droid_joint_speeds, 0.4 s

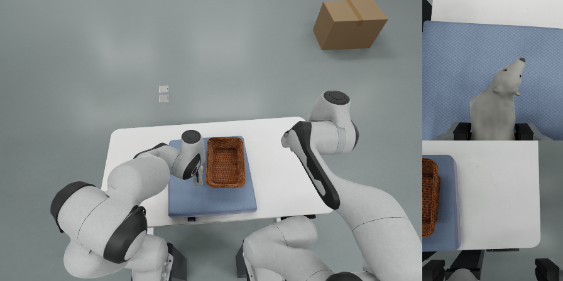R joints 18 -48 -32 -143 -24 99 44, 310 -396 338, 0 0 -100, -1 -100 0, 77. L joints -11 -10 -23 -153 -6 145 -79, 348 30 126, 1 0 -100, 100 9 1, 38. Camera -126 -34 1127, 53 -1 -85, -5 -100 -2

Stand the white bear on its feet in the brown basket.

[0.00, 0.00, 0.00, 0.00, 0.00, 0.00, 0.00, 0.00, -0.01, 0.35, -0.13, 0.40, 0.22, -0.09, -0.29, 0.57]
